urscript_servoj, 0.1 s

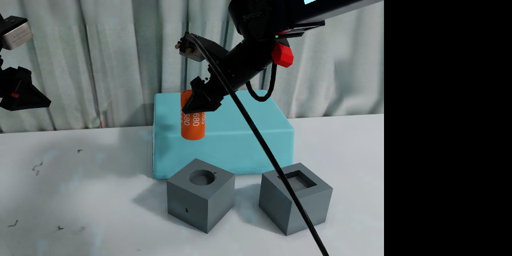R joints 17 125 102 -31 -29 -33, 499 -10 203, 34 62 -71, -87 50 1, 46. L joints 14 102 79 -35 38 43, 445 250 247, 55 -51 -66, 67 75 -2, 53. Camera -83 39 470, 88 -7 -48, -8 -100 0
servoj([0.3025, 2.1801, 1.7824, -0.5428, -0.5096, -0.5685]) # right
rq_move(134) # right
servoj([0.2382, 1.7745, 1.3772, -0.6080, 0.6700, 0.7568]) # left
rq_move(115) # left

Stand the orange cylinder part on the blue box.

servoj([0.2764, 2.2178, 1.8373, -0.5257, -0.4466, -0.4880]) # right
rq_move(254) # right
servoj([0.1769, 1.7636, 1.3173, -0.5099, 0.6334, 0.6777]) # left
rq_move(118) # left
